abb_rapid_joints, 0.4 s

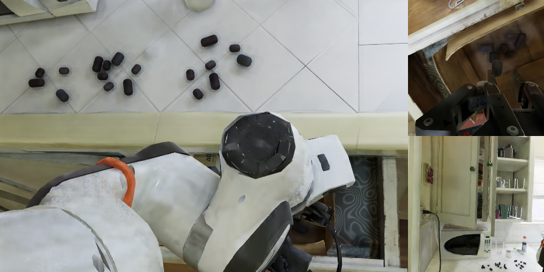R joints -16 16 -23 -147 21 161 -6, 327 -299 -71, 0 0 -100, 79 62 0, 25. Camera 174 -311 711, 38 11 -92, -35 -90 -26
MoveAbsJ [-15.8,15.7,-22.9,-146.8,20.5,161.2,-5.8], vmax, fine, tool0;
g_MoveTo 24.6;

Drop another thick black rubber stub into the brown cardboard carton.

MoveAbsJ [-11.0,4.8,-30.1,-147.2,5.8,152.3,-0.3], vmax, fine, tool0;
g_MoveTo 33.1;
